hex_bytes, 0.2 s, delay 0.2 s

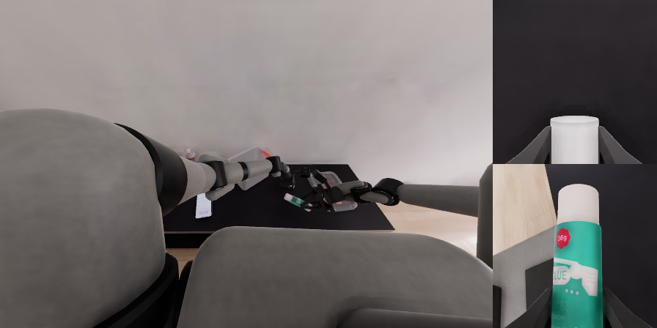R 222 491 263, -87 50 -4, 21 45 87, 29. L 241 598 430, 51 86 3, -17 13 -98, 26. Base. Camera 623, 0 72 70, 100 0 0

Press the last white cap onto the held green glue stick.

800800800800800800FFB85D78968683F80181CFFF800800800
